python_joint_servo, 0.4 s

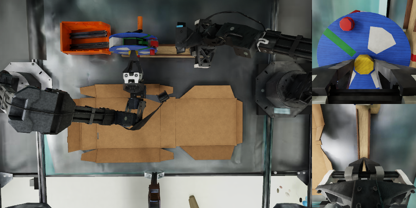R joints -28 6 36 13 34 -37, 144 -138 40, 0 27 -96, 100 -1 0, 0. L joints -14 38 16 80 98 -55, 109 68 106, 100 -2 1, 1 -1 -100, 30. Camera -22 5 864, -3 -1 -100, 0 -100 1
right.servo_j([-0.486, 0.109, 0.633, 0.232, 0.596, -0.650])
right.gripper.move(0.000)
left.servo_j([-0.243, 0.667, 0.273, 1.402, 1.713, -0.968])
left.gripper.move(0.030)

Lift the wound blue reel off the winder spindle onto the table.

right.servo_j([-0.488, 0.123, 0.642, 0.232, 0.589, -0.654])
left.servo_j([-0.283, 0.675, 0.254, 1.370, 1.739, -0.963])
left.gripper.move(0.000)
